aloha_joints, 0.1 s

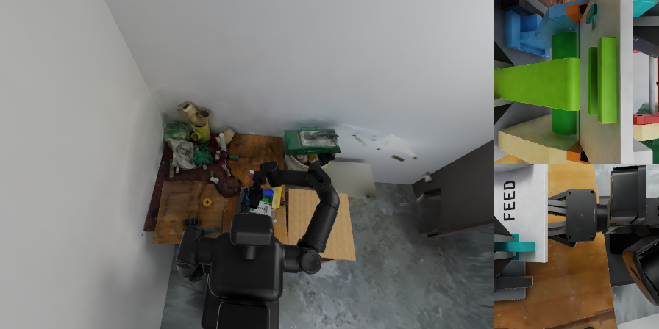R joints 77 -157 -59 -101 -16 -18 64, 306 -14 199, -32 4 -95, 8 100 1, 9. L joints 11 13 -61 -99 6 0 57, 283 -59 76, 95 -9 -30, -9 -100 -1, 26. Camera -85 14 1424, 47 2 -88, 9 -100 2
[0.195, 0.234, -1.071, -1.722, 0.109, 0.006, 0.995, 0.24, 1.350, -2.744, -1.037, -1.760, -0.276, -0.306, 1.116, 0.08]

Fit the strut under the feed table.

[0.154, 0.249, -1.104, -1.697, 0.141, -0.022, 1.013, 0.09, 1.350, -2.744, -1.037, -1.760, -0.276, -0.306, 1.116, 0.00]
